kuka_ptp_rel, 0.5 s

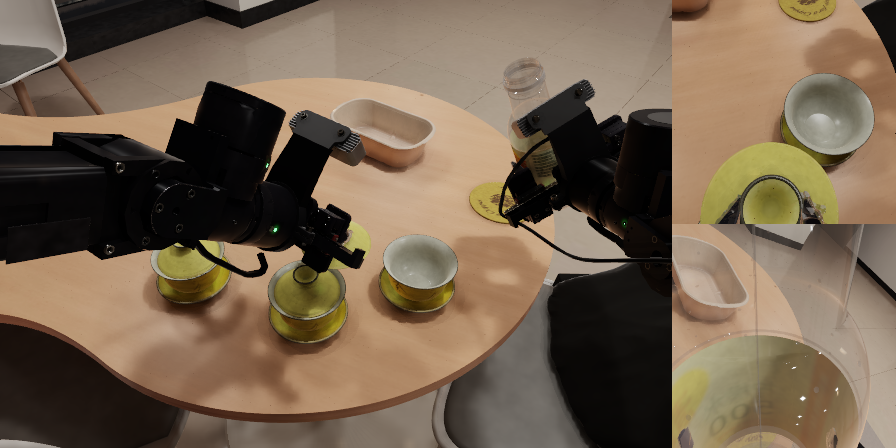R joints 3 96 49 34 -5 -28, 496 -266 170, 96 14 -26, 25 -86 44, 63. L joints -38 102 74 -12 5 6, 397 -10 151, 53 -53 -66, -70 -71 1, 28. Camera 9 -11 510, 74 -1 -67, -3 -100 -2

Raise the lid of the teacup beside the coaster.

R: PTP_REL {A1 4.21, A2 -3.15, A3 -3.91, A4 -1.12, A5 4.57, A6 -21.30}
R: GRIP(23.1)
L: PTP_REL {A1 0.05, A2 0.00, A3 0.02, A4 -0.05, A5 0.15, A6 -0.17}
L: GRIP(15.7)
